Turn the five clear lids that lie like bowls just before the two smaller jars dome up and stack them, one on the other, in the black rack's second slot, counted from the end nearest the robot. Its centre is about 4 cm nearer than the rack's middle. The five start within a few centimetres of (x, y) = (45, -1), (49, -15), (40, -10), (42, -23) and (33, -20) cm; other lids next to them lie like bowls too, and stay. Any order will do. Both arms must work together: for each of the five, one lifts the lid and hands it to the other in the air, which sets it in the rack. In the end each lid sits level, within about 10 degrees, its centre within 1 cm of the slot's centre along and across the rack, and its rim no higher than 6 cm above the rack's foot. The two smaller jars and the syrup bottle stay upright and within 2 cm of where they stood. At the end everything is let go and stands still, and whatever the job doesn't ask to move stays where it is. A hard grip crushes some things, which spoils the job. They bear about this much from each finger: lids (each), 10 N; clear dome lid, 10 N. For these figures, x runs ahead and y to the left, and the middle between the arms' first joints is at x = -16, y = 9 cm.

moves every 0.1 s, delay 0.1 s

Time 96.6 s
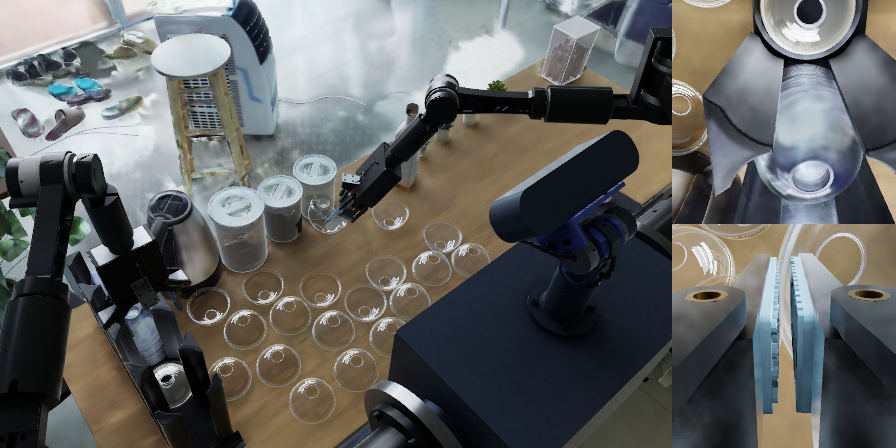C548 R495729457441581494505512599004 L421715390501600502420502440083

R494493489492504503500 L507491505503495496500
R494493489492504504500 L508491506503495495500
R494494489492504503500 L508492507503494495500
R494494489491504503500 L509494507504493494500
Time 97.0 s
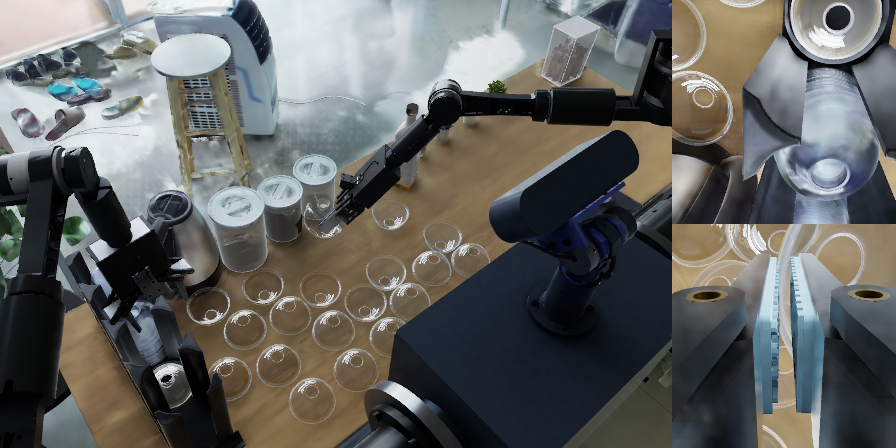C548 R492727452437576488510524597004 L425711392508600506425509434083

R493493489491504503500 L509495508504492493500
R494493489491504503500 L509495508504491492500
R494494489492504503500 L510496508504491492500
R494494489491504503500 L510497507503491491500
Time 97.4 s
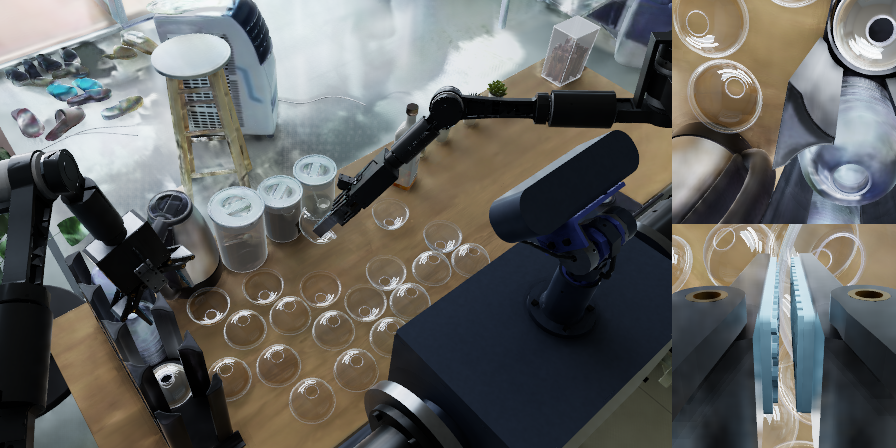C548 R489724448432571482514536592004 L429709395517598514436522426083

R493494489491503503500 L510498508503492491500
R493494489491503503500 L510498508503492491500
R494493489491503502500 L510499508503491491500
R494493489491503502500 L510499508503491491500
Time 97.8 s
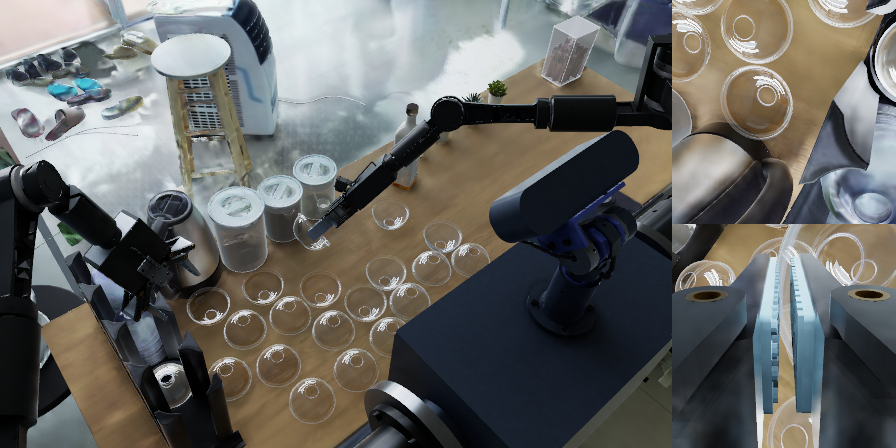C548 R486720442428565475517550585004 L434708399529593522452534419083

R493494489491503502500 L510499508502492491500
R493494489490503502500 L510500508502492490500
R493493489490503502500 L511500507502492490500
R494493489491503502500 L510500507502492490500
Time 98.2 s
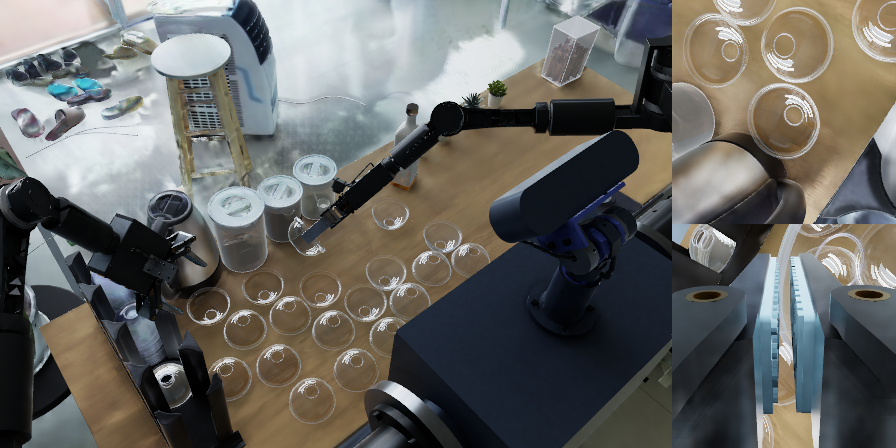C548 R484718438425560471518561577004 L438707402538588527465541416083

R494494489491502502500 L511501508501492490500
R493494489490502502500 L510501508501492489500
R493493488490502501500 L510501507501492489500
R493493490491502501500 L510501507501492490500
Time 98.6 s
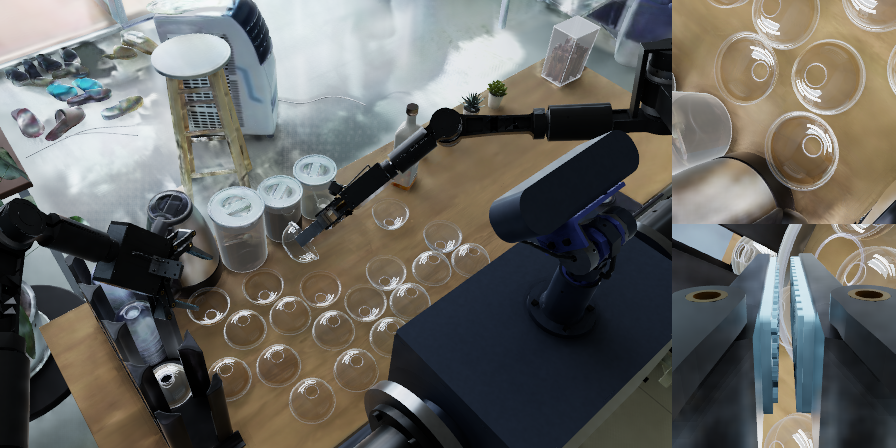C548 R481715434423553465519572567004 L442708405548581534482547413083

R493493490490502502500 L511501507501493490500
R493493489490502501500 L511501507500493489500
R493493489491502501500 L510501506500493489500
R493493489491501501500 L510501506500493489500
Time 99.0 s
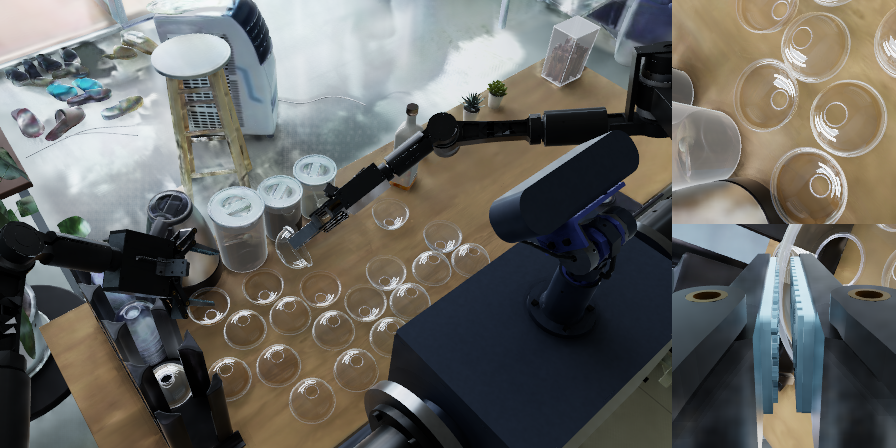C548 R478712430421546461519581556004 L447708408556573540499549413083

R493493490491501501500 L510502506500494489500
R492493490492501501500 L510502506500494488500
R492493490492501501500 L510501506499494487500
R493493490493500501500 L508501505499494488500
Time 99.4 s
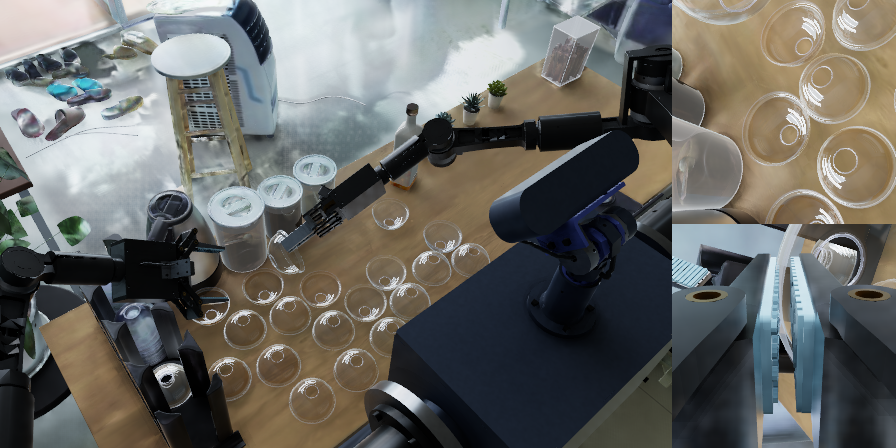C548 R475709426419540456519587545004 L451709410564562545515547413083

R494493491495500500500 L508501504499494488500
R494493492496500500500 L507501504499494488500
R494494493496500500500 L506501503499495489500
R495495494497501500500 L506501503498496488500
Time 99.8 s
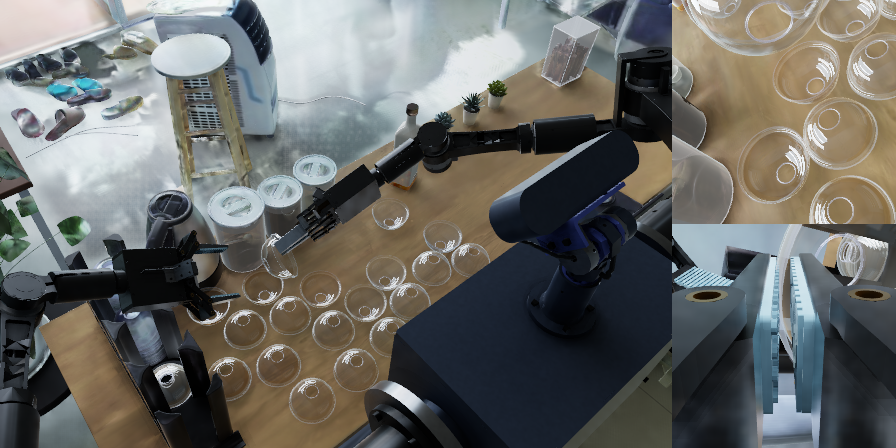C548 R472706423419536454519590538004 L454709412571550550532540414083

R495495494498500500500 L506501503498496487500
R496495496498500500500 L505501503498496488500
R496496495 L504501502498496488500
R496496496498500501500 L504500502498496487500
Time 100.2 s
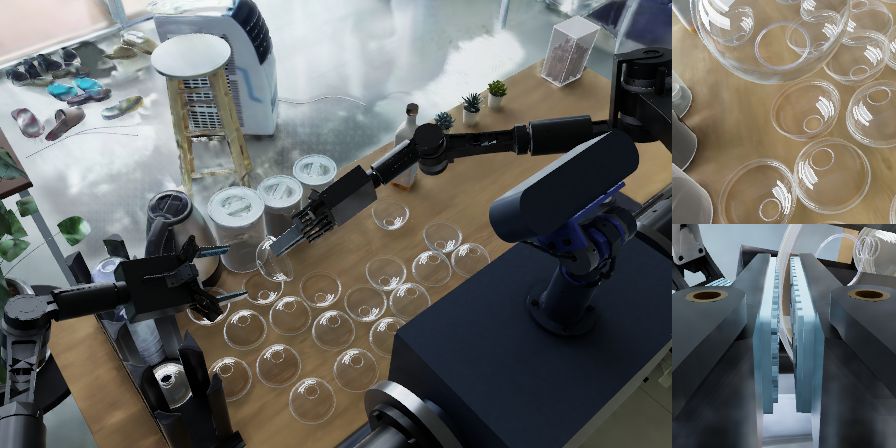C548 R470704420419535453519592536004 L456709413576538553543531415083

R497496497 L504500502498496488500
R498497497 L504500502498497488500
R497497497 L504500501498498487500
R498497497499500500500 L504500501498498488500
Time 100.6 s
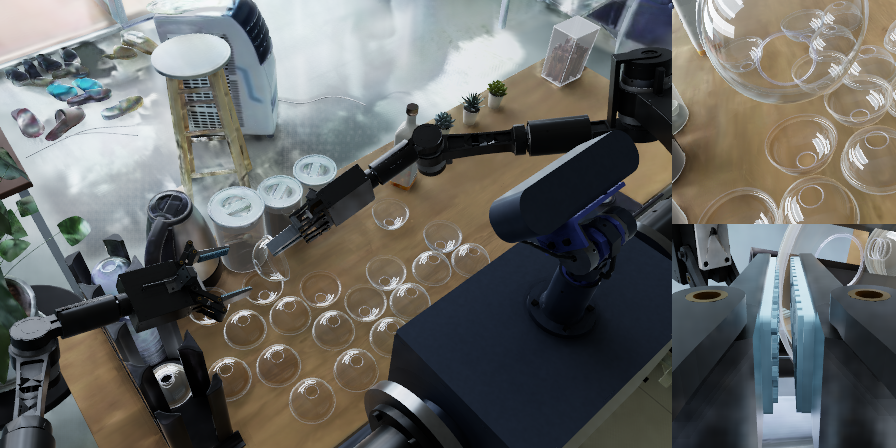C548 R469703419419534452518592535004 L457709414579527555551521417083

R498497497 L503501502498498489500
R498498498 L503501501498499489500
R498498498 L503500501498499491500
R498498499499500500500 L502500501499499494500
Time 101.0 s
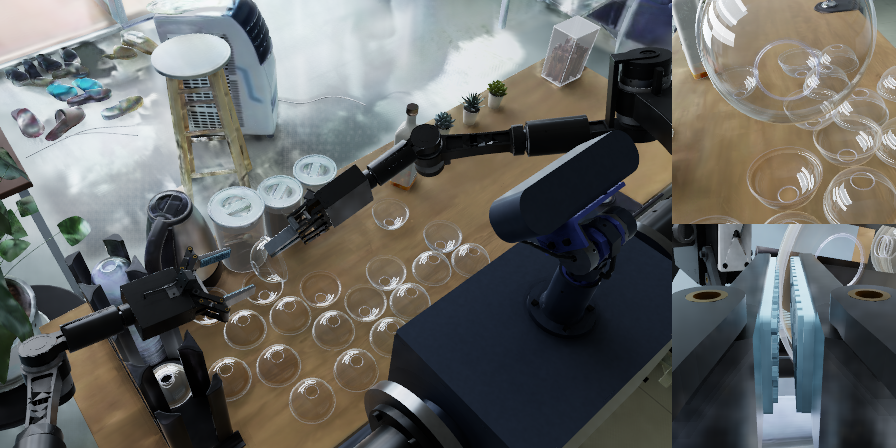C548 R468702418419533452518592534004 L459709414581516556555510417083

R498498498 L502500501500499496500
R499498498 L503501501500500497500
R499498499 L502500501499500497500
R499498499 L502500501
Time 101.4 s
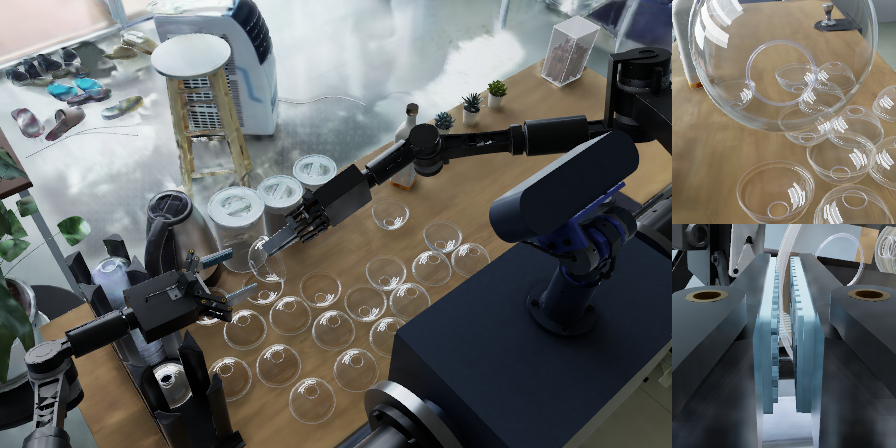C548 R468701418419533452518593533004 L459709415581512557556507418083

R499499498499500500500 L502500501500500497500
R498499499 L502500501500500497500
R498498499 L502501501499500497500
R499498498 L502501501499500497500
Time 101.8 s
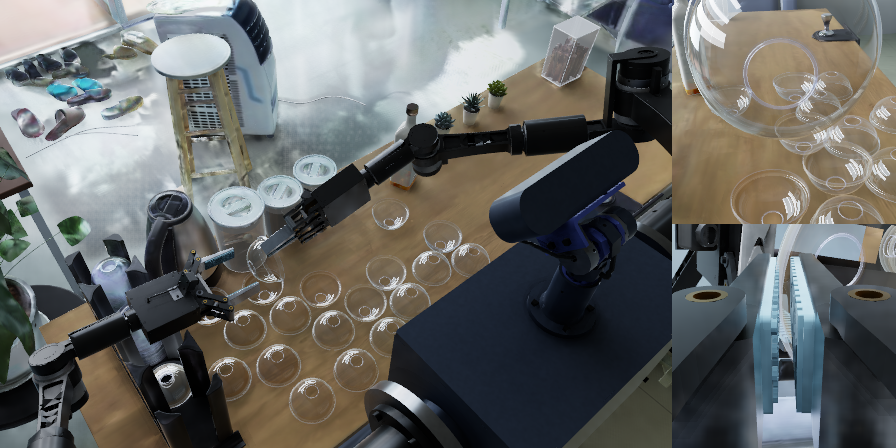C548 R467701417419533452518593532004 L460710415582509557557504418083

R499498498 L503500501500500497500
R499498498 L503500501500499497500
R499499499499501500500
hold
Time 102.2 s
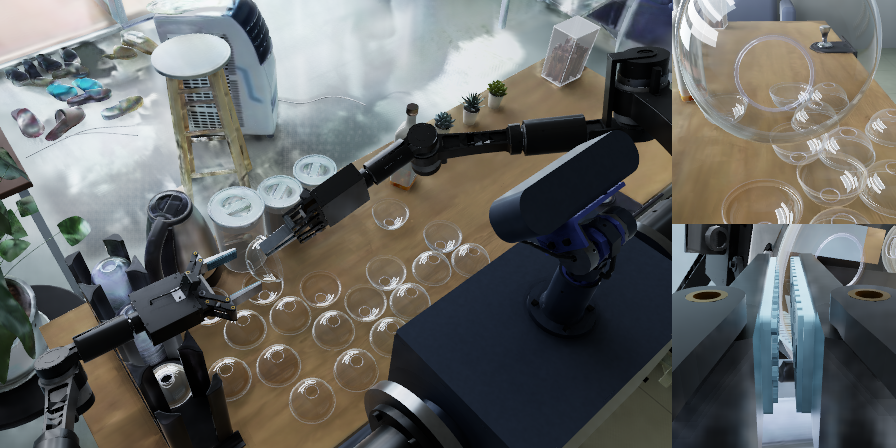C548 R466700417418532452518593532004 L462709415582506557557501418083

hold
hold
hold
L500501502
L500501503
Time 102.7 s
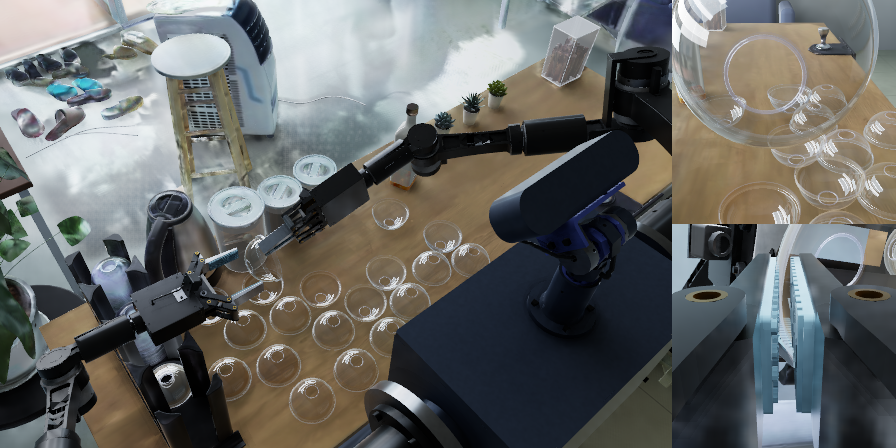C548 R466700417418532452518593532004 L461710416582507557557501418083

L502501503
L502501503
L502501503
L502501503
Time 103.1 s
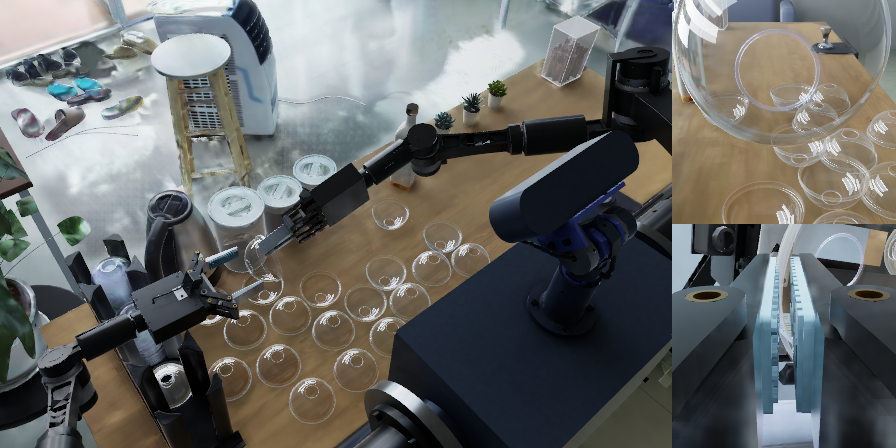C548 R466700417418532452518593532004 L462710417582506557557501418083

L501500503
L501500502
L502500502
L502500502
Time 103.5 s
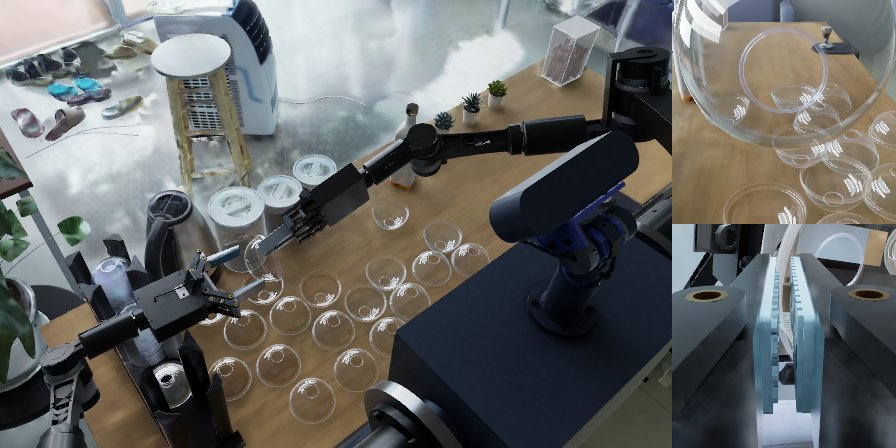C548 R466700417418532452518593532004 L462710418582506557557501418083

L502500501
L502501501
L502501502
L502500502
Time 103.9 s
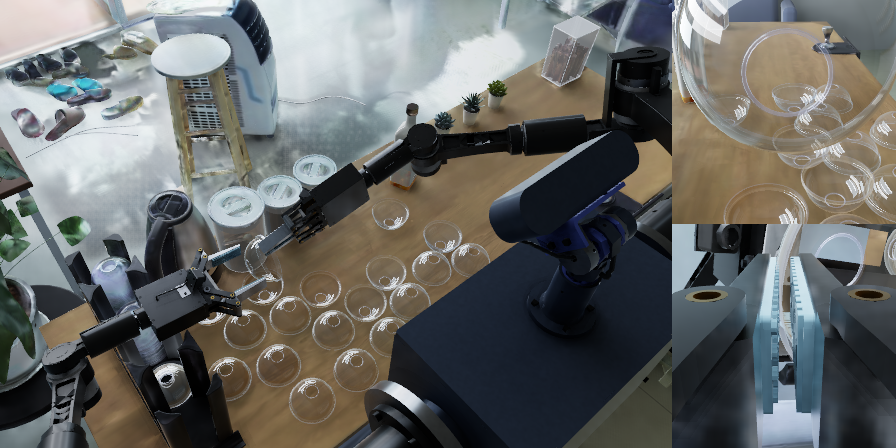C548 R466700417418532452518593532004 L463710418582506557557501418083

L502500502
L502500502
L502500501
hold
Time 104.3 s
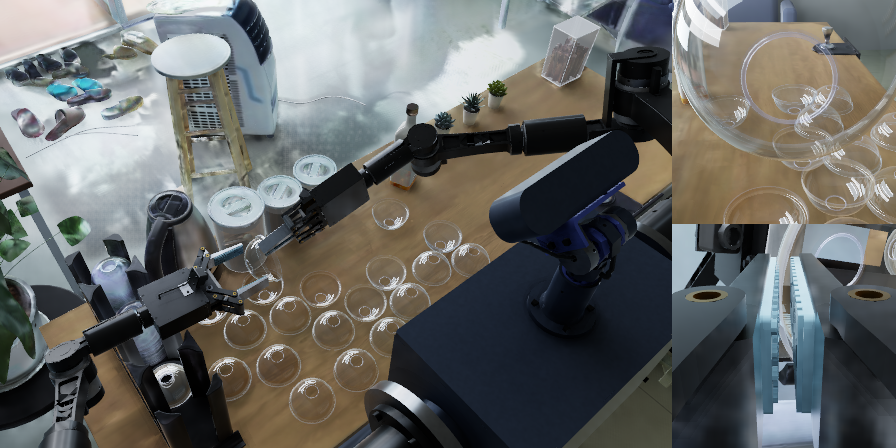C548 R466700417418532452518593532004 L464710419582506557557501418083

hold
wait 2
L500500500500500500491
L501500500500500500491
L500500500500500500492
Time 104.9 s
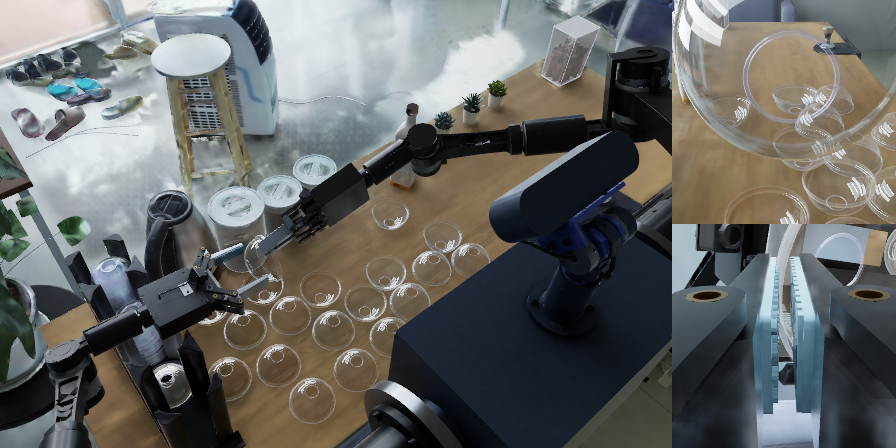C548 R466700417418532453518593532004 L464710419582506557557501418074

hold
hold
hold
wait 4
R500500501500500500540
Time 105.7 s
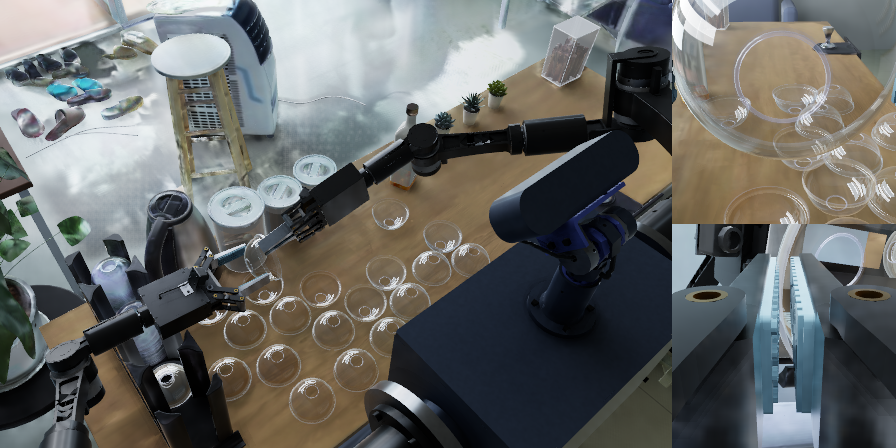C548 R466700418418532453518593532004 L464710419582507557557501418074

R501500501500499500540
R506497503500500500540 L497500498
R509495506500500500540 L493499496
R509495507501500500540 L493499496
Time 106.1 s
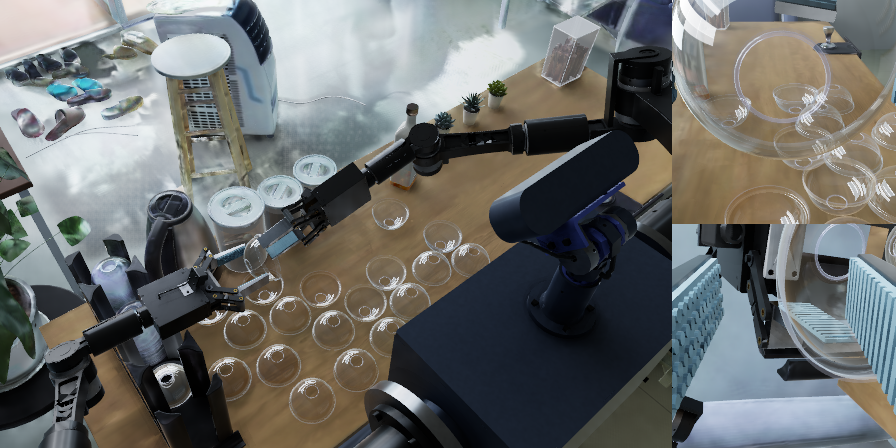C548 R469699417419532452518593531056 L463710418582506557557501418074

R509498508502500500528 L493498497500500502500
R511500510502500500512 L492498496500500503500
R511501511502500500500 L491499496501500503500
R511501510502499500500 L492499496501501503500
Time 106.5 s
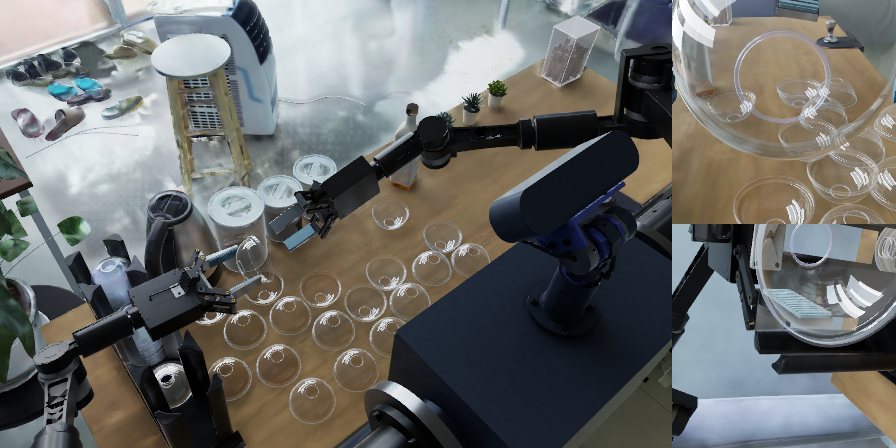C548 R472699421418533453519592533083 L460710417582508557557503418074

R511501510502499500500 L493498496501501503500
R510502510503500500500 L493498496501500505500
R510503510505500499500 L492499495501500507500
R510503511505500499500 L491499495501501507500
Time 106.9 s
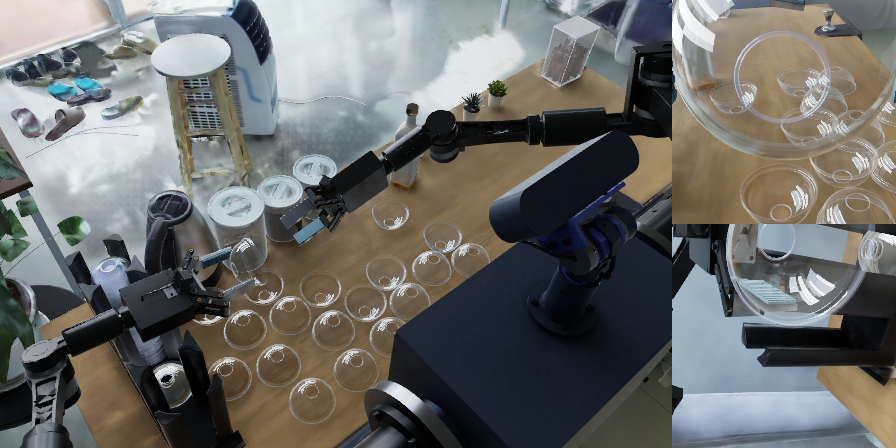C548 R477699425419536454519591538083 L457709415581513557556508418074

R510503511505500500500 L491499496501501507500
R510503510504499500500 L492498497501500507500
R510504510505499500500 L492498496502501508500
R510504510506499500500 L492499495502502510500
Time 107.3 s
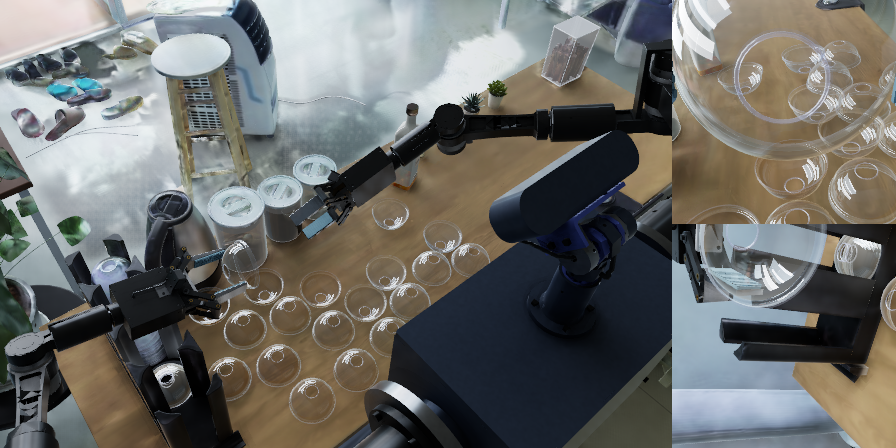C548 R482701429419540456519587545083 L453708413580522556553517417074

R509504510506499499500 L492499495502501510500
R509505510507499499500 L492499496502502510500
R509505511508499499500 L492499496501502510500
R509505511508499499500 L492498496502502510500
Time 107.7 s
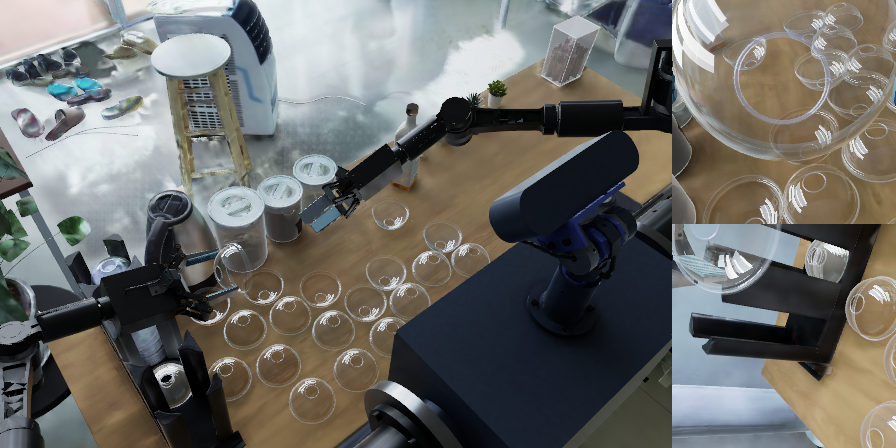C548 R485703433421545459519582553083 L450708412578531554548526416074

R509505510508499499500 L492499495502503511500
R510505510509499499500 L492499495501503511500
R509505510508498499500 L492499495502503511500
R509506510508498499500 L492499495502503510500
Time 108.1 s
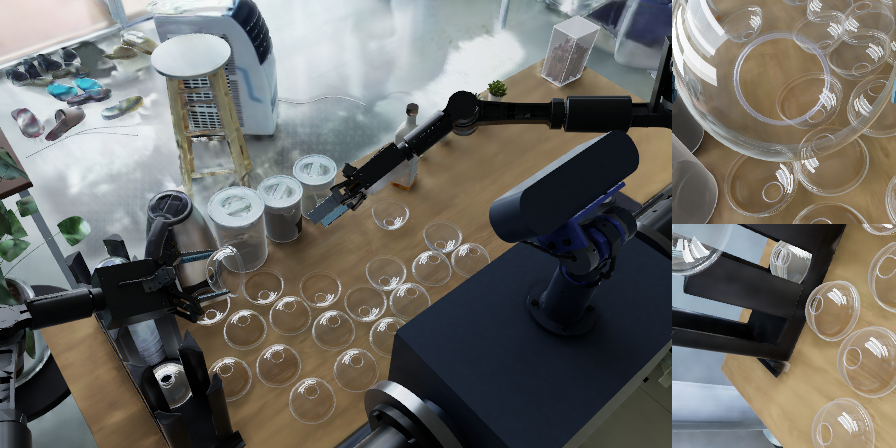C548 R489705436422551463519575563083 L447707410574542552540535415074

R509506510509498499500 L492499495501503510500
R509506511508498499500 L492499496501504510500
R509506510508498499500 L492499496501504511500
R509506511508498498500 L492499495501504511500
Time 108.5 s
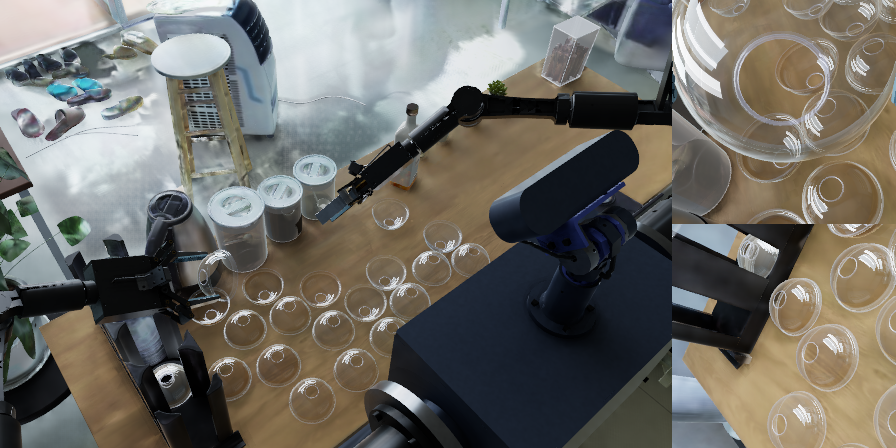C548 R492708441424556468519567572083 L443707408570552549530542414074

R509506510508498498500 L493498495501504510500
R509506510508498498500 L492499495501504510500
R509506510508497498500 L492499495501505510500
R509506510508497499500 L493499495501505510500
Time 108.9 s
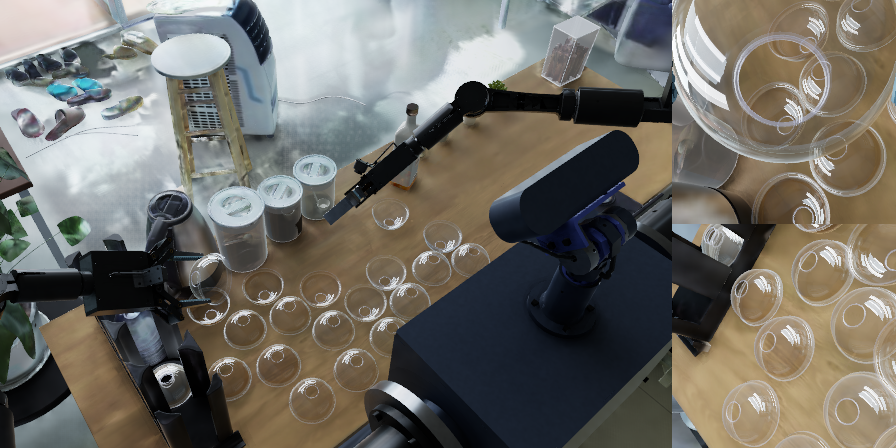C548 R496710444427562472518557580083 L440707406564561546517546413074

R509506510508498498500 L493499495501505510500
R509507510508498498500 L493499495500505510500
R508507510508497498500 L492499495500505509500
R509507510508497498500 L493500495500506509500
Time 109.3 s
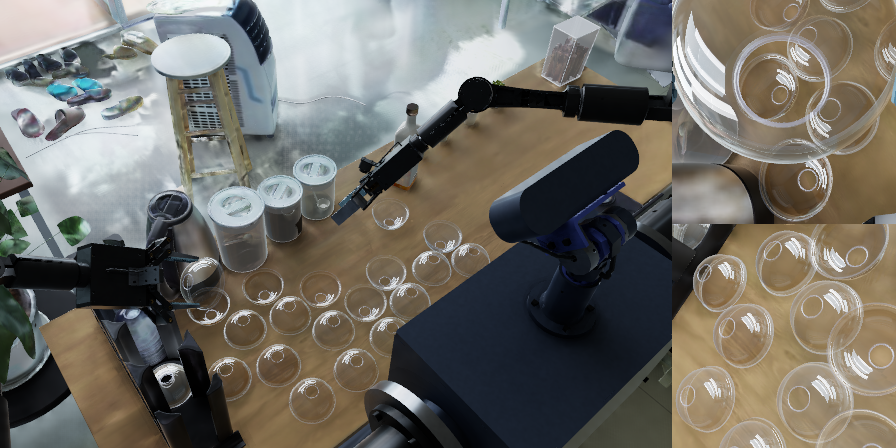C548 R500713448429567477516547587083 L438706404558570542504549413074

R509507510508497498500 L492500495500506510500
R509507510508497497500 L493500495500506509500
R509507510507497497500 L493500495500506509500
R508506510507497497500 L493500494500506509500
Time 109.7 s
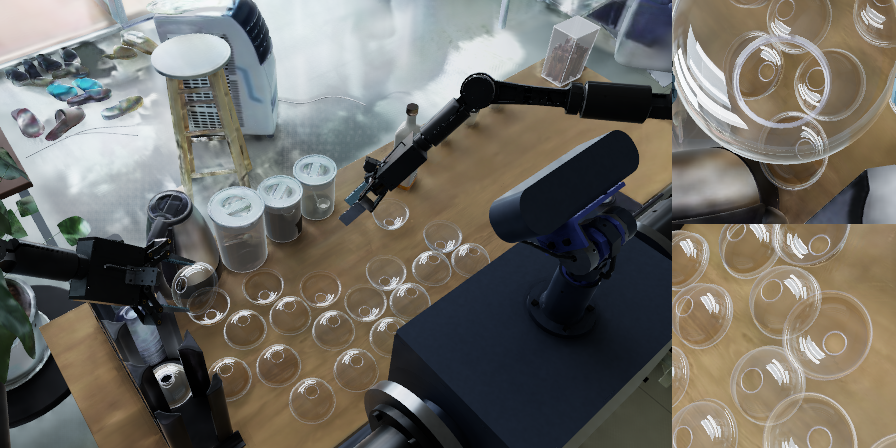C548 R503716452433572482514536592083 L434706401551577537490548413074

R508506509507497498500 L493499495500506509500
R509507510508496498500 L493500495499506509500
R509508510508496497500 L493500494499507509500
R508507509507497497500 L493500494499507509500
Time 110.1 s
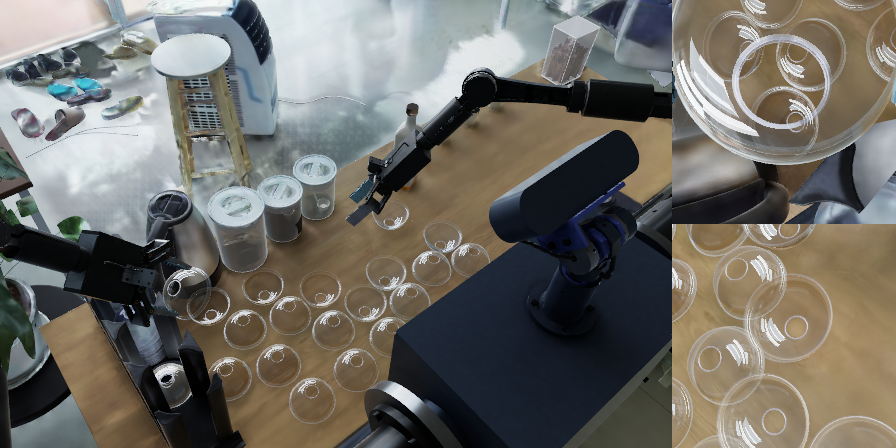C548 R507719457436576488510524596083 L431706399543585531473545415074

R508507509507497497500 L492501495499506509500
R509508510507496497500 L492501495499507509500
R509507510507496497500 L493500495498507508500
R509507509507497496500 L494501494498507508500
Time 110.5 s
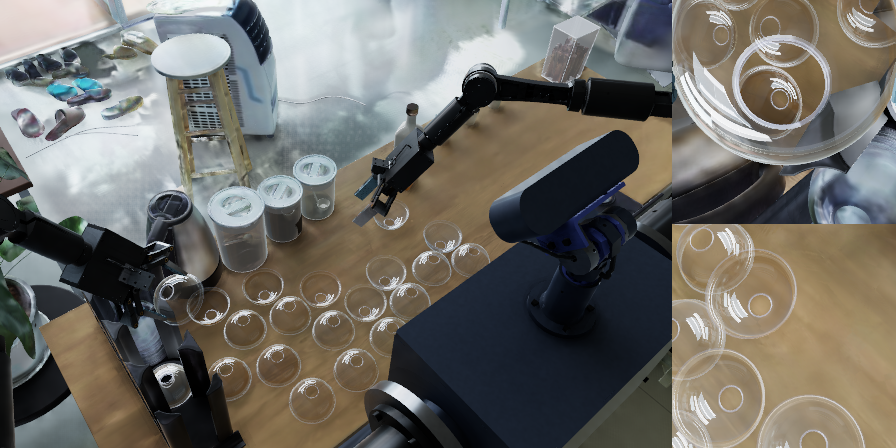C548 R510722460440579492506515599083 L428707397536590526461539417074

R509508510507497496500 L494501494498507508500
R508507510507496497500 L493501495498507508500
R508507509507496497500 L494501496498507508500
R509508509507496496500 L494501495498507508500
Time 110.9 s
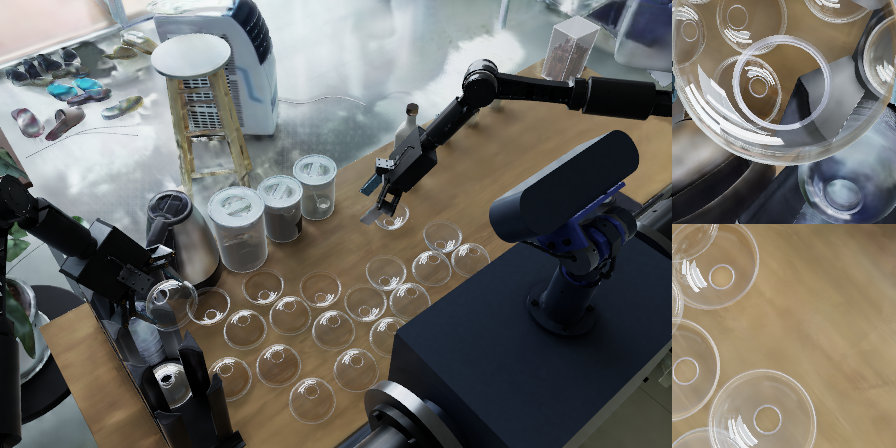C548 R514725464444583497502505600083 L426707394527594520448532420074

R509508509507496496500 L495502495498508507500
R508508509506496496500 L496502496497508507500
R508508510506496496500 L496501496497507508500
R508508509506496496500 L496501497497507508500
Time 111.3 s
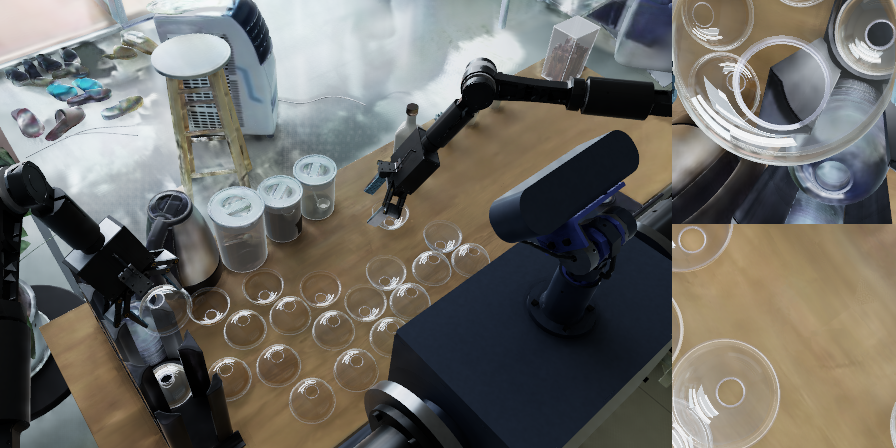C548 R517729467449586502496495600083 L423708393518597514437522426074

R509508509506496496500 L496501497497507507500
R509508509506496496500 L496501497497507506500
R509508510507496495500 L496501497497507506500
R508508508506496496500 L497501497497507506500
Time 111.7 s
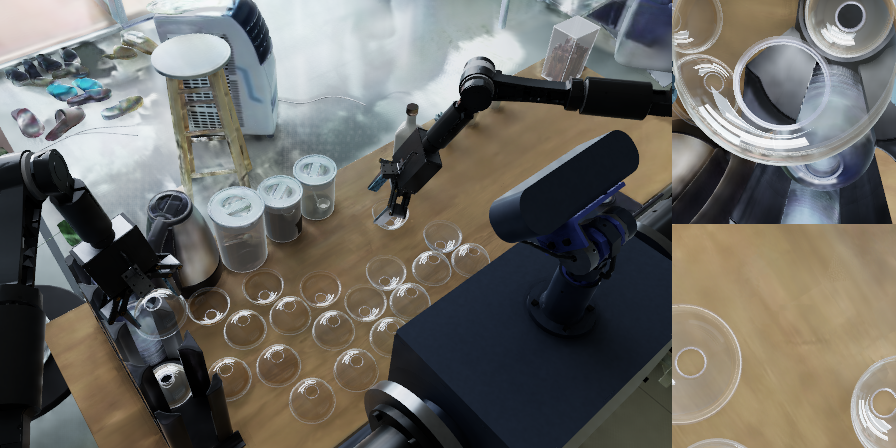C548 R521732472454589508488485598083 L422709391509599507426511433074

R507508508505496496500 L498501497497506505500
R508508510506496495500 L497501497497505504500
R508509509506495495500 L497502498498504504500
R508508508505495495500 L497502498498504504500
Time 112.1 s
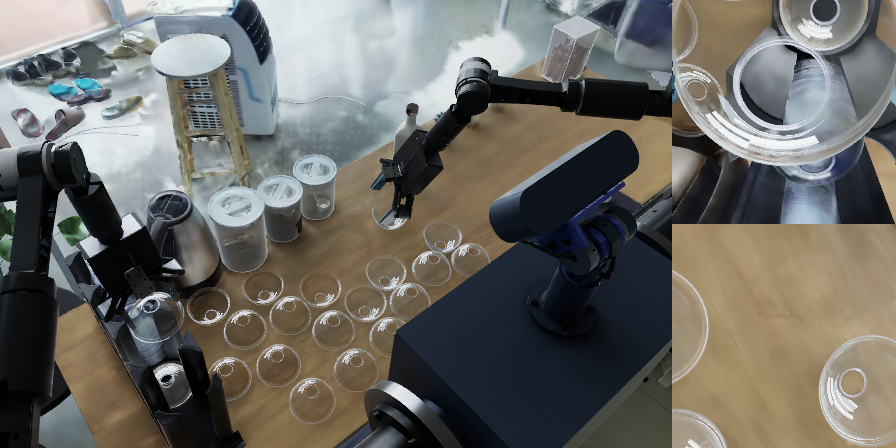C548 R524735475459590513482478596083 L421709390503600504422505438074

R508508508506496495500 L498501498498504503500
R508509508506495495500 L498501498498503502500
R508509508506495495500 L498501498499503502500
R506507506504497496500 L498501498499502502500
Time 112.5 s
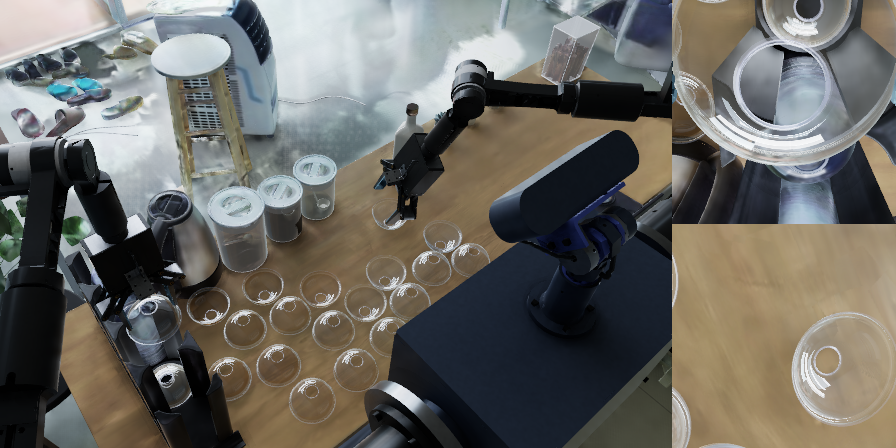C548 R527738478464592518474472592083 L420710389500600501419500442074

R505506505505496495500 L498501498
R505506505505495494500 L498501498499501501500
R505506505505495494500 L499501498
R505506505505496495500 L499501499499501501500
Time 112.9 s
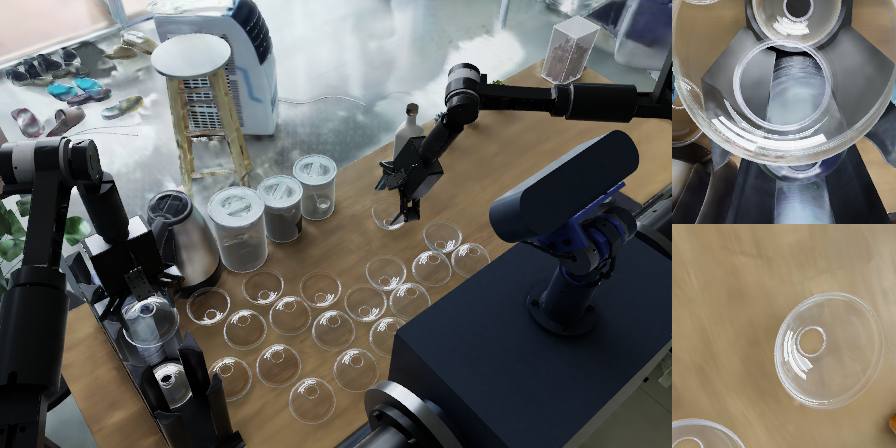C548 R529741480470593522466468588083 L419710389498600500418499443074

R504504503503497496500
R504504503503497496500 L499501499
R503504504503497496500 L498501498
R503505503503497496500 L498501498
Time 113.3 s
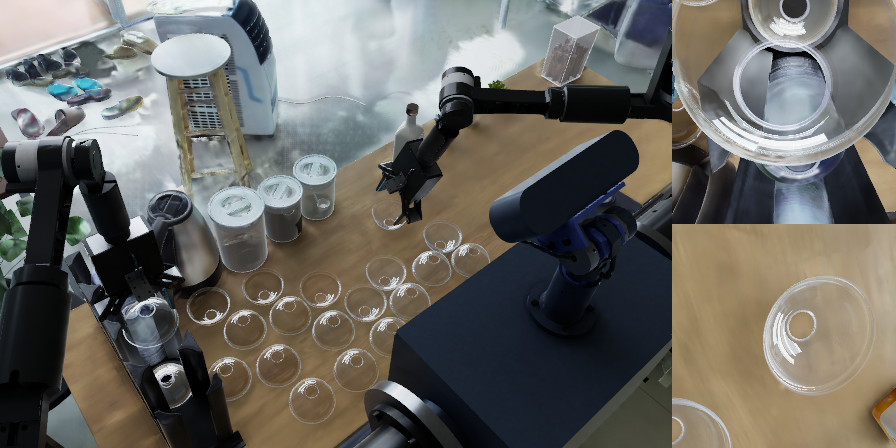C548 R530742481474593526460465585083 L419710388497600500418498444074

R503504503503497496500
R503504502503497497500
R503503502502498497500 L499501499
R503502502501499497500
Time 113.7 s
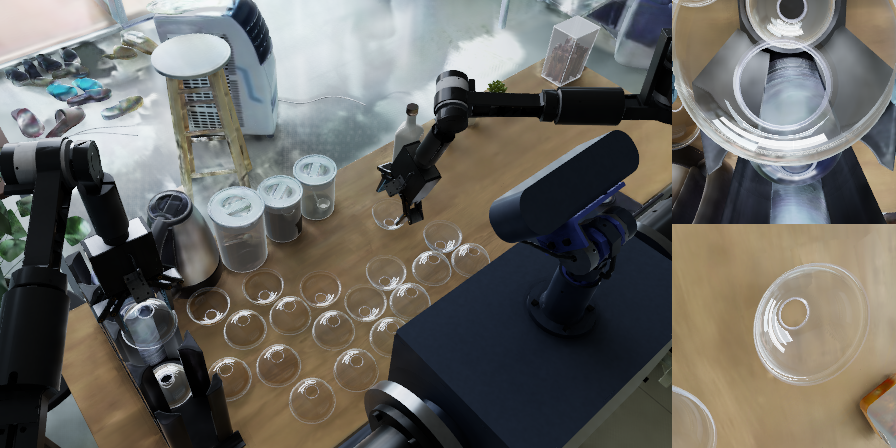C548 R531744483477593528455464582083 L419711388497600499417498444074

R502502502501499498500 L499501499
R502503502 L499501499
R502503501501499499500 L498501499
R502503501 L498501499
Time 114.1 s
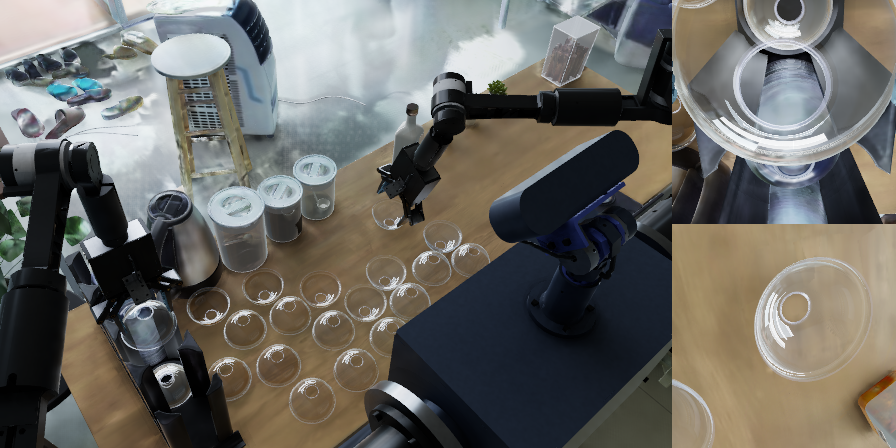C548 R532745483479593530454464581083 L418711387497600499417497444074

R502502502 L499501499
R503502502500499499500 L499501498
R502502501 L499501498
R502502501501500499500
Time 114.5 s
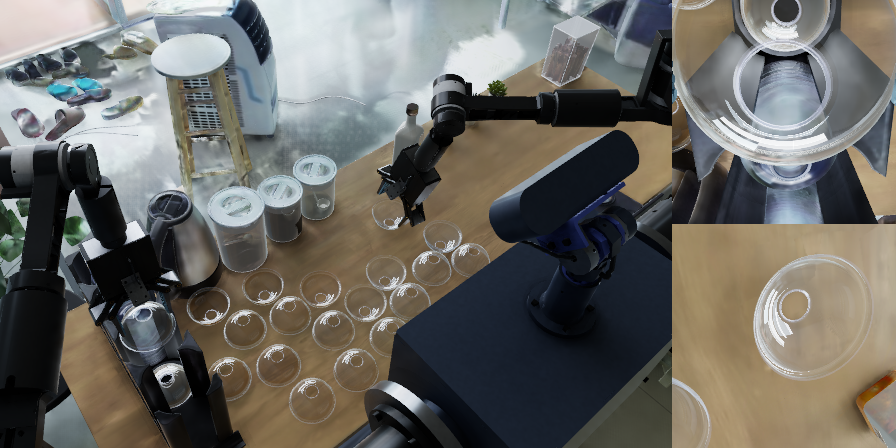C548 R532746483479593529452464580083 L418711387497600499418497444074

R502503502 L499501499
R502503502500499498500 L499501499
R502502501 L499501499
R502502501 L499501499
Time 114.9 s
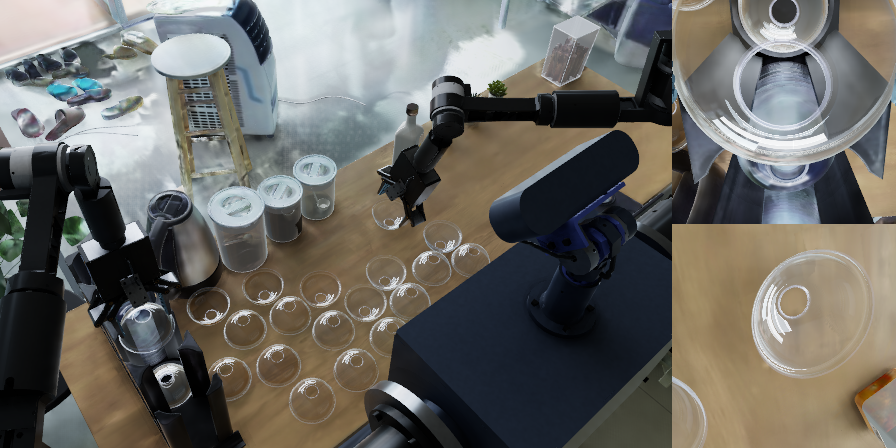C548 R532746484480593530451464579083 L417711386497600499418497444074

R502502501501500499500 L499501499
R501501501
hold
hold
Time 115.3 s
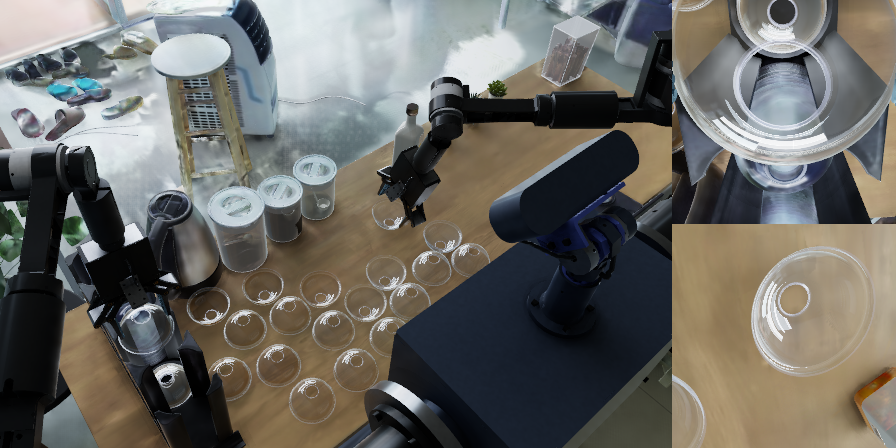C548 R532747484481593531451463579083 L417712386497600499418497444074

hold
hold
R504503502500500500460 L500506500
R507505503500500500460 L500512500
R508506504500500500460 L499514500
